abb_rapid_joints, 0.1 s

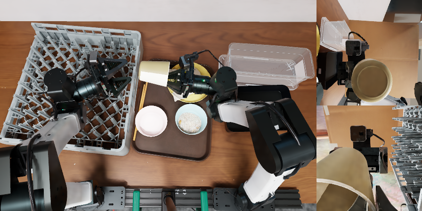R joints 19 113 48 72 -65 100, 356 27 209, 12 99 5, -4 5 -100, 7. L joints 7 91 37 53 72 -92, 365 139 242, 45 -89 -2, 5 1 100, 91. Camera 60 35 792, 34 1 -94, 1 -100 0
T_ROB_R: MoveAbsJ [18.7,112.7,47.7,72.4,-65.1,100.0], vmax, fine, tool0;
T_ROB_R: g_MoveTo 7.1;
T_ROB_L: MoveAbsJ [7.3,91.4,37.0,52.7,71.5,-91.8], vmax, fine, tool0;
T_ROB_L: g_MoveTo 91.2;

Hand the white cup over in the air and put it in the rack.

T_ROB_R: MoveAbsJ [18.0,112.4,47.7,73.0,-65.1,99.6], vmax, fine, tool0;
T_ROB_R: g_MoveTo 0.0;
T_ROB_L: MoveAbsJ [6.9,91.3,38.6,52.3,72.1,-91.1], vmax, fine, tool0;
